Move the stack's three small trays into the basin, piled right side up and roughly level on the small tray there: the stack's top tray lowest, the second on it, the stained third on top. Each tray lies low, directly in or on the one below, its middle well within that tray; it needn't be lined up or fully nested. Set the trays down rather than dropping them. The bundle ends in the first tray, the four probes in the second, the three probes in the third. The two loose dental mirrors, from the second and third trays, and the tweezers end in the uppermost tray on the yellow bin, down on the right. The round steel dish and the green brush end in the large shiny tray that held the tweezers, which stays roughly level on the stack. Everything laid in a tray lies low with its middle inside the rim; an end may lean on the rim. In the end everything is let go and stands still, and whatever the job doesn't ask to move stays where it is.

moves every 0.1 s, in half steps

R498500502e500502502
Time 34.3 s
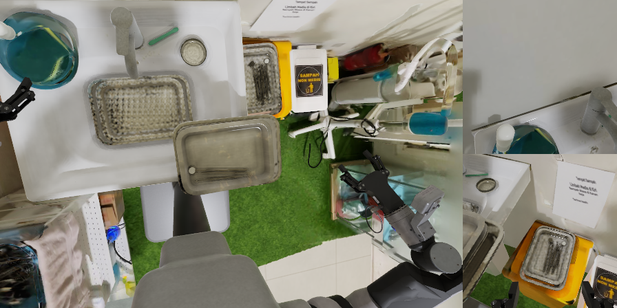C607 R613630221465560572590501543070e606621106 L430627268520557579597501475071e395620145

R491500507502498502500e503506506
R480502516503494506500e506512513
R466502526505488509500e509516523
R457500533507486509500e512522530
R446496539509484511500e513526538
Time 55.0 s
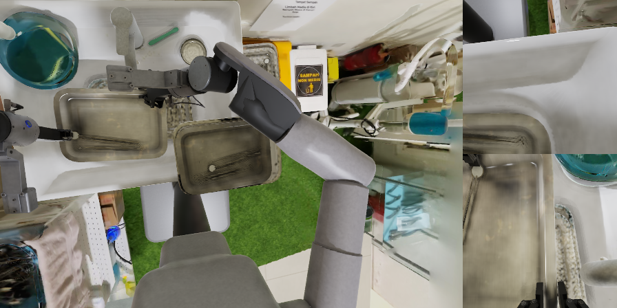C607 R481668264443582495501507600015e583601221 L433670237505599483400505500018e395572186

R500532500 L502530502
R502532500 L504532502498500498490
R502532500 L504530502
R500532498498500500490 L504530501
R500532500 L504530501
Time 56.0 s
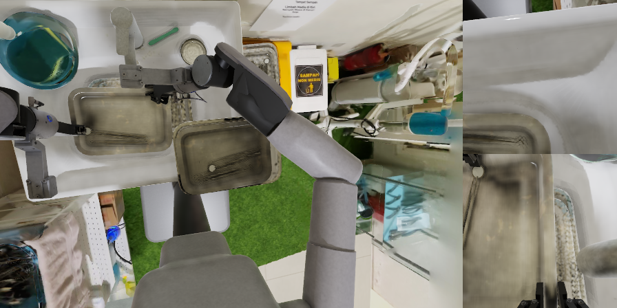C607 R484681267443582493499508600015e580606220 L437683239506598483400506499018e398579192

R513524512498498498490 L517524510e517500522
R513526510 L517524510500496500490e519502525
R513524510500496500490 L515522510
R511520507 L513518508
R511520507 L515518508498498500490
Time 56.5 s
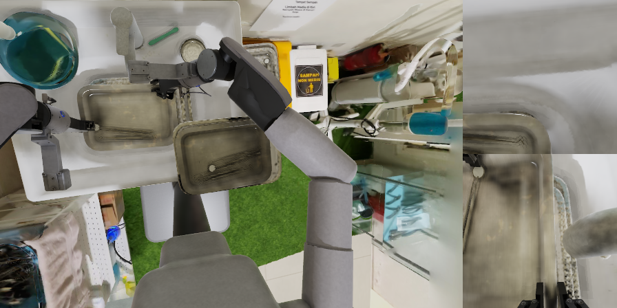C607 R488686270444582491497509600015e577607221 L441688241507598482400506497018e402580196

R513522512498498500490 L517520510498496500490
R514524514498496500490 L519522511
R514524514 L519520511500496500490
R515522512500498498490 L519520511
R517524512500498498490 L521520511500496500490
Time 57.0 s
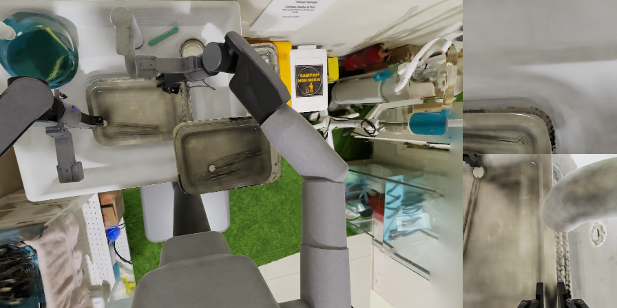C607 R491691274444582489494509599014e573609221 L445693243507598482400506494018e406583201

R516524514498496500490 L521520511
R513520512 L517518510
R507524507 L509522507
R502530502 L503526504
R500530500 L502526502
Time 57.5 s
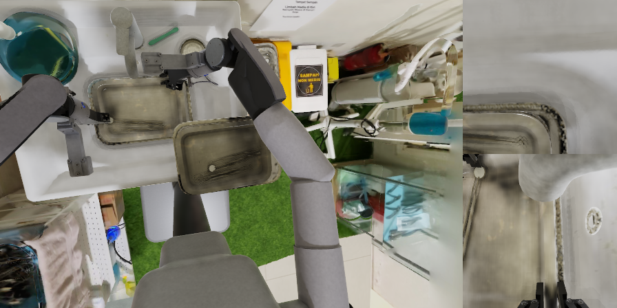C607 R494697276444582488493510599014e567611220 L448698245507598482400506493018e409586204

R500518498500500498516 L502516500500498500514
R500510498500500498515 L502506500500498500513
R500506498500500500512 L502502500500500500510
R502506498
R502506496
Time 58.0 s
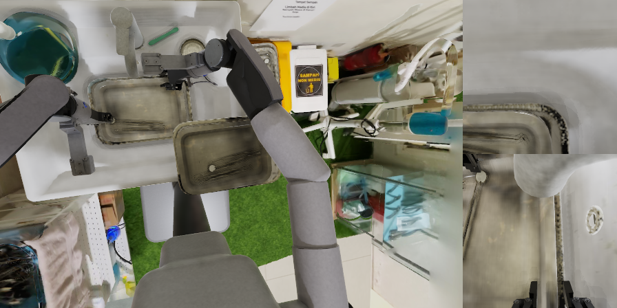C607 R493698277444582488493509599028e566611220 L448700245508598482401506492029e409587204

R502504496
R502504498
R504492497 L502488500
R509482495 L502476498
R510474499 L502468498
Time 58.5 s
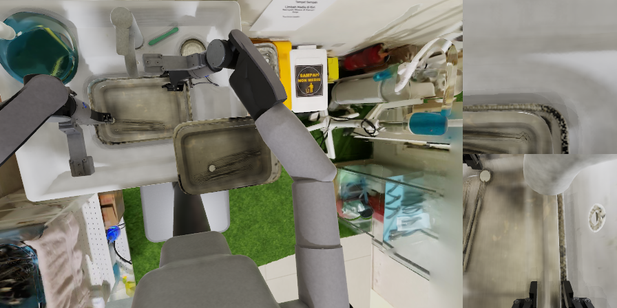C607 R495696276444582488493510599028e569610220 L448697245507598482400506492029e409585204

R512470502 L500468498
R510470499 L500470498
R510470499 L500470498
R510472499 L501470496
R510472499 L501470496
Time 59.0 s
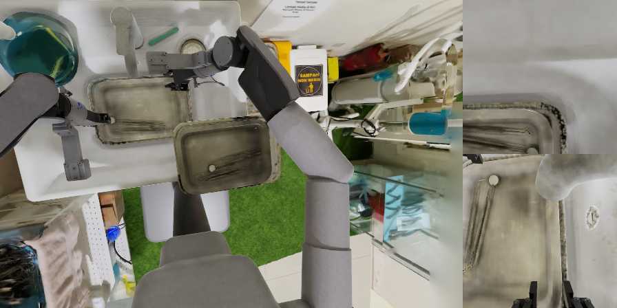C607 R497689275444582488493510599028e576607221 L449690244507598482401506492029e407581202

R506482501 L500482498
R502492502 L500494500
hold
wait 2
R504496501500500498500e502496500
R514484504502498496500e514484502
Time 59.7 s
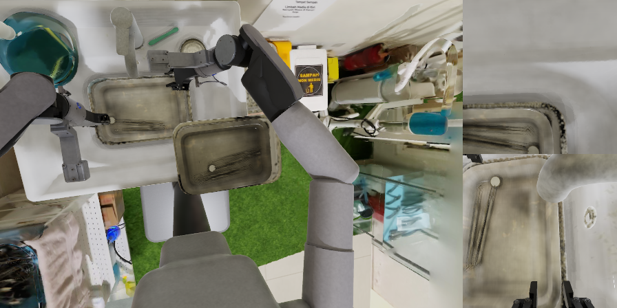C607 R498686275445582488493509599028e579604221 L449688244507598482400506492029e407580202

R531464508507496493500e530468504
R549448508509496489500e546452502
R565434509510496485500e557436499
R576426502510496483500e566426492
R586420489512496483500e575420484
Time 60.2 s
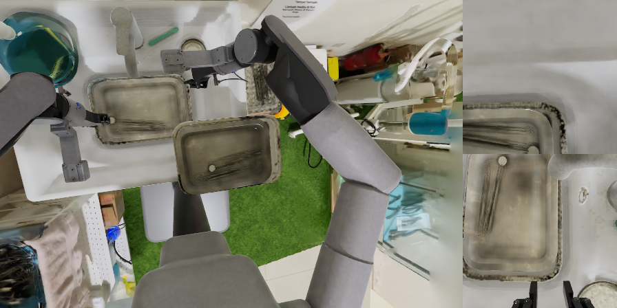C607 R510674276453588492490504599028e589593221 L449688244507598482400506492029e407580202

R592420474510498483500e583416470
R596422460509498481500e582416460
R596424446508500483500e581420448
R589430433506502485500e581428436
R581440420504502488500e576438429
